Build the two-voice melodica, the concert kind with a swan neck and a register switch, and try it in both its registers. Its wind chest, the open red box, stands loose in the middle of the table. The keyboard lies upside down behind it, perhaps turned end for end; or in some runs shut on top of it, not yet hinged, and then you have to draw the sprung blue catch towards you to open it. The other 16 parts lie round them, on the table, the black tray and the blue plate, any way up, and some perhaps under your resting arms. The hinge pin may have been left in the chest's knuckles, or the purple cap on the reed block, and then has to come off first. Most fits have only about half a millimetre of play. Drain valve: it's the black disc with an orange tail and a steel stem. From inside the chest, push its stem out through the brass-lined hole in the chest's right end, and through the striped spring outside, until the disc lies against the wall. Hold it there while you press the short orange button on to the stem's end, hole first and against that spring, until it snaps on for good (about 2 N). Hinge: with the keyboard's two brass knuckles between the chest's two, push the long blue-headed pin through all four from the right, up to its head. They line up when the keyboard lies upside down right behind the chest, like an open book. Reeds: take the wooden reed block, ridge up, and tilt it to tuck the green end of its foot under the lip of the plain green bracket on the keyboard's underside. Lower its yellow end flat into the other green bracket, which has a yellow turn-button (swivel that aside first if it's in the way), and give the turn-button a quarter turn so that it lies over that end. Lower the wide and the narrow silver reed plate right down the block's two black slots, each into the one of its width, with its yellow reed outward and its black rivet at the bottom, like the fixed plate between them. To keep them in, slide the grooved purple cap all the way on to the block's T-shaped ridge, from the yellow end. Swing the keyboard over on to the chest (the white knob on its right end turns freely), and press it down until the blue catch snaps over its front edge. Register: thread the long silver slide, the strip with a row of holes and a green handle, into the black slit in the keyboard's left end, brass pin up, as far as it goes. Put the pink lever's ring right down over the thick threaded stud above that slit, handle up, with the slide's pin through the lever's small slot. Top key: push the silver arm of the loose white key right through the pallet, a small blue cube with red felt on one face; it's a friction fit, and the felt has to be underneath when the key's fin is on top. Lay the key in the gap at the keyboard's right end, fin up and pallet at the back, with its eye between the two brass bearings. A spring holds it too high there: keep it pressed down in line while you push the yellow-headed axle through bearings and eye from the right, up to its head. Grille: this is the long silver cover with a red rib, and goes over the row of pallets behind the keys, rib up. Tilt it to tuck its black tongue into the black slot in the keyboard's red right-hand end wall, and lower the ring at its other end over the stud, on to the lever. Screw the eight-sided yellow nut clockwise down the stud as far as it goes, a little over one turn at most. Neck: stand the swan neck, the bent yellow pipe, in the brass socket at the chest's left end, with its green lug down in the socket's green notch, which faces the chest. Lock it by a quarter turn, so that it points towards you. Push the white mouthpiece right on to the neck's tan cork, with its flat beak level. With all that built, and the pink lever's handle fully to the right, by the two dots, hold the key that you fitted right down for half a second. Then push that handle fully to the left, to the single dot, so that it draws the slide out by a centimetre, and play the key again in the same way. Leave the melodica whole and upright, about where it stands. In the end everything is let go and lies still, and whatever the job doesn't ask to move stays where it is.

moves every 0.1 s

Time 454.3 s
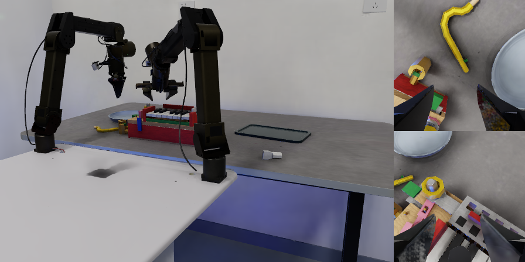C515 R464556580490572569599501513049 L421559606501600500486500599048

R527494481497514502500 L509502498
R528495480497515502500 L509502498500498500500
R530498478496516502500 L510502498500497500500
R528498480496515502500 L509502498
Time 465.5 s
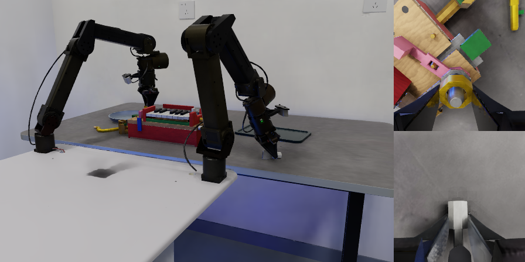C515 R559590511540592505509502400020 L452570596501600501458499591034

L500503500
L500503500
L500503500
L500503500
L500503500
L500503500
L500503500
L499502500
L499502500
L500503499
L500503499500521501500
L500502500500541501500
L499502500500554502500
L499502500500558502500
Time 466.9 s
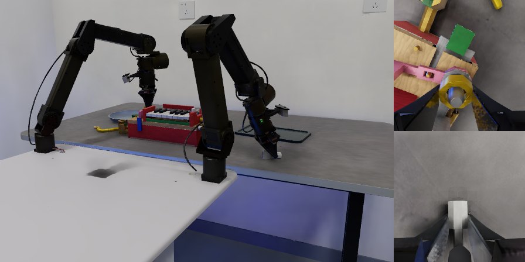C515 R559590511540592505509502400020 L452570595501600501506499600034

L500502501500559502500
L500502501500558501500
L500501501500558501500
L501501500500558501500
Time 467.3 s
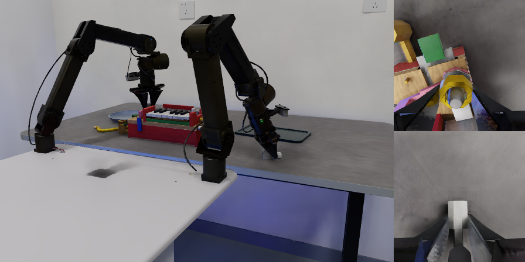C515 R559590511540592505509502400020 L452570595500600499570501571034

L501501501500559501500
L501501501501559501500
L501501502501559500500
L501500503501558500500
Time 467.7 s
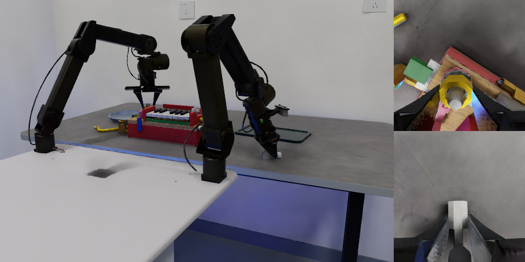C515 R559590511540592505509502400020 L451571594498600499600502507034

L502500503501558500500
L503500502501559500500
L503500503501559500500
L503499503501558500500
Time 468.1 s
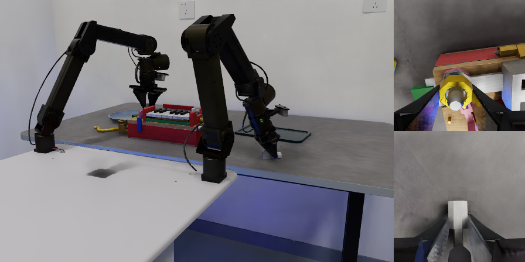C515 R559590511540592505509502400020 L450571594497600499579502439034

L503499503501558499500
L503499503501559499500
L504499503501559499500
L504499502500558499500
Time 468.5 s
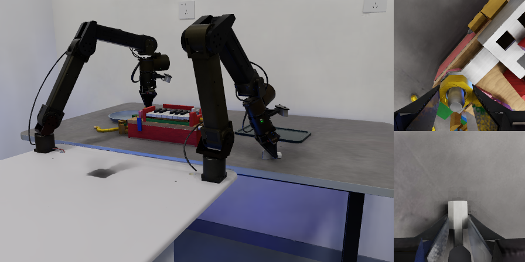C515 R559590511540592505509502400020 L450571595497600501519501402034

L504498502500558499500
L504498501500559499500
L504498501500559499500
L504498501500559499500
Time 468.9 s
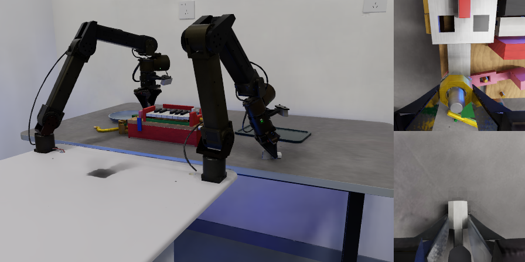C515 R559590511540592505509502400020 L450571596497600502449500414034

L504497500499558498500
L504497500499558498500
L504497499499559499500
L503497498499559499500
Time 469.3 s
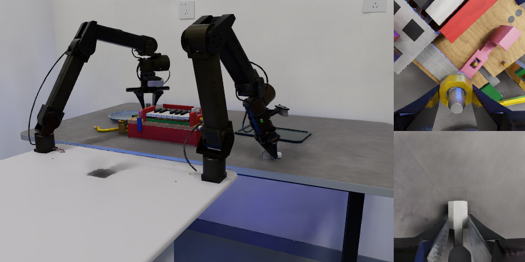C515 R559590511540592505509502400020 L450572596498600502405499469034

L503497498499559499500
L503496499499559499500
L502496499499559499500
L502496499499559499500
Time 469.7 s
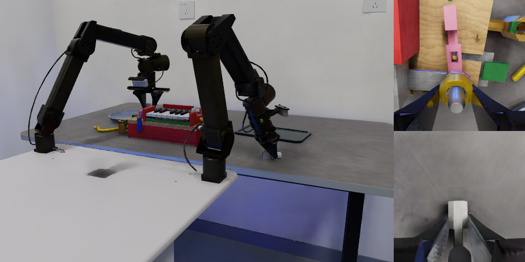C515 R559590511540592505509502400020 L451572597500600502408499539034

L502496498499538499500
L501496499500518500500
L500496499500506500500
L500496499
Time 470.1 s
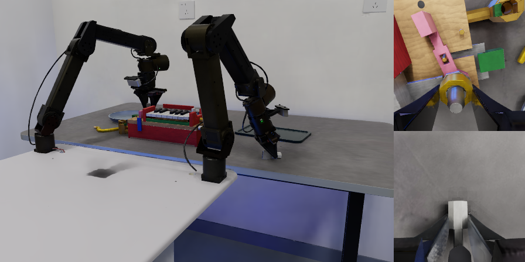C515 R559590511540592505509502400020 L451572596500600501419499559034

L500496499
L500496499
L500496499
L500497499
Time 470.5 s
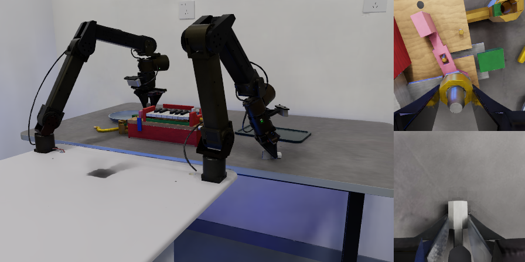C515 R559590511540592505509502400020 L451572596500600501420499560034

L500497499
L500497499
L500497499
L500497499
L500497499
L500497499500500499514
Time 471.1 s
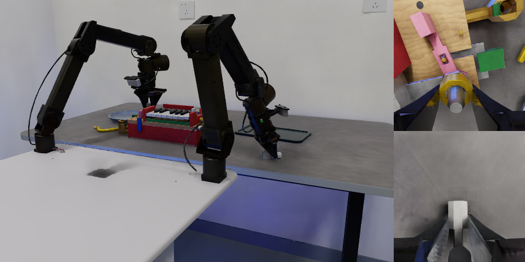C515 R559590511540592505509502400020 L451571596500600501420499560036

L500497499500500499513
L500500500500500500507
L500503500
L500503500
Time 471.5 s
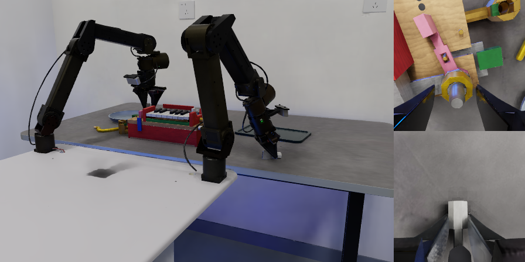C515 R559590511540592505509502400020 L452570596500600502421499561045

L500504500
L500504500
L500504501
L500504501
L500504501
L500504500
L500504500
L500503501
L500503500
L500503500
L500503501
L500503500
L500502500
L500503500
L500503500
L500503501
L500502500
L500502500500481499500
L500503500500463499500
L500502501500452499500
L500502501500450499500
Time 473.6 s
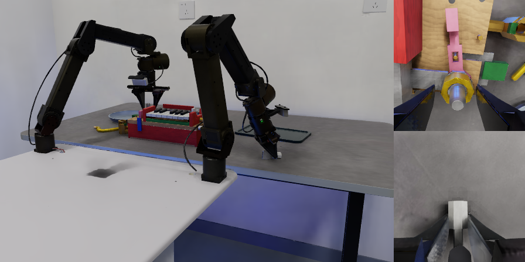C515 R559590511540592505509502400020 L451570596500600502403499523045

L501502500500449499500
L501502500499449498500
L501502499499449498500
L501502499499449498500
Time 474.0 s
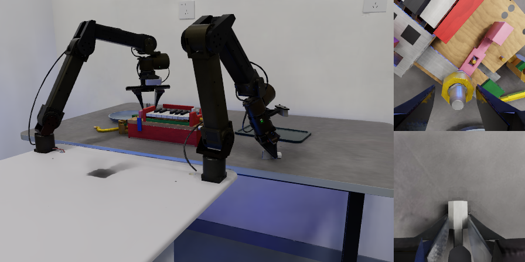C515 R559590511540592505509502400020 L451570596499600503407500462045

L502502499499449498500
L502502499499448498500
L502502500499466499500
L502502500499485499500
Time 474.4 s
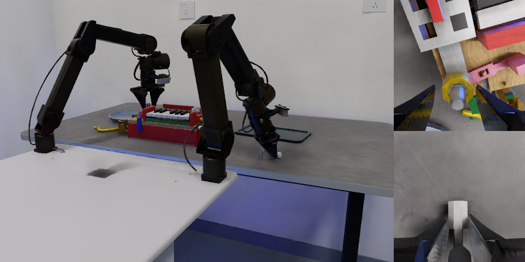C515 R559590511540592505509502400020 L451570596498600503437501422045

L502503500499495499500
L502502500
L502502500
L502502500
L502503500
L502502500
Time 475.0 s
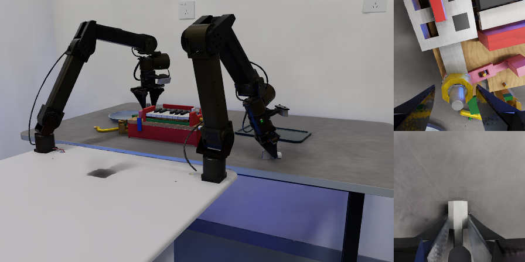C515 R559590511540592505509502400020 L451570596498600503439501421045

L502502500
L503502500
L503502499
L502502499
L502502500
L502502500
L502503501
L502505501
L502504501
L502503500
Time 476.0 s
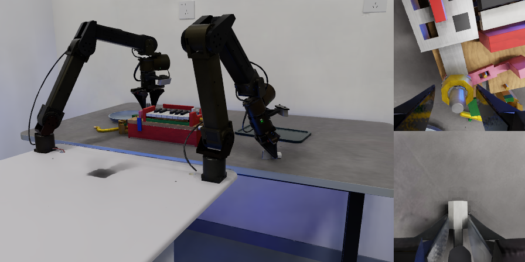C515 R559590511540592505509502400020 L451571596498600502439501421045

L502502500
L502502500
L503502500
L503502499
L503502500
L503502500
L502502500
L502501500
L503501500
L503502499
L502501499
L502501500500499498495
L502502500500499498495
L503501500500500498494
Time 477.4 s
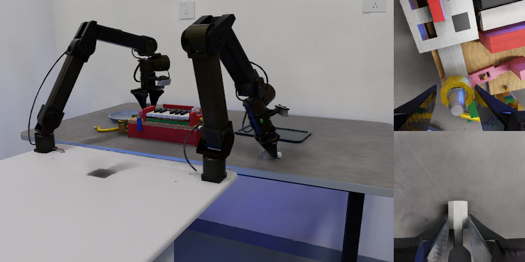C515 R559590511540592505509502400020 L451572596498600502439501421041

L503500500500500498494
L502500500499499499494
L502500500499499499494
L502500500500499499494
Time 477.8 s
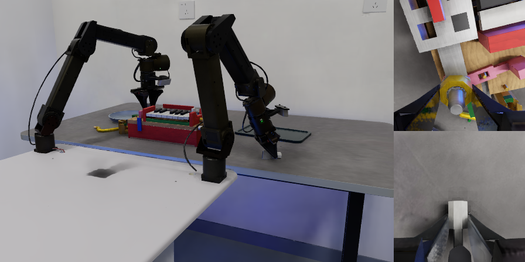C515 R559590511540592505509502400020 L450572596498600502439500421034

L503501501500499498494
L503501501500499498495
L503501501500500498495
L503501500500500498507
